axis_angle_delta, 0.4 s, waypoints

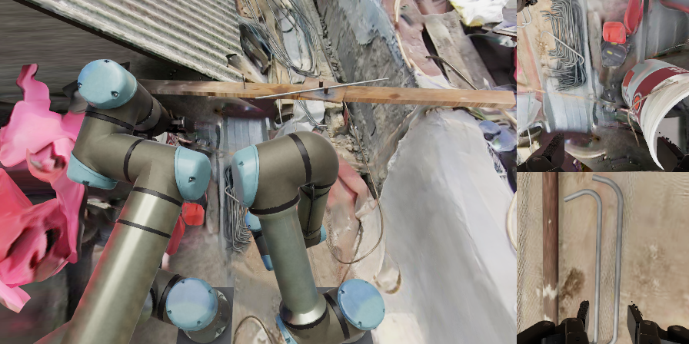R 322 -19 -51, 22 -22 -95, -16 95 -26, 40. L 379 279 515, 49 2 -87, -1 100 2, 88. Camera -119 36 1050, 57 1 -82, 0 -100 -1

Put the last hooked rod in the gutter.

right position: 9.4 8.7 1.5; rotation: 0.10 0.23 0.97 21.1; gripper: 4.1
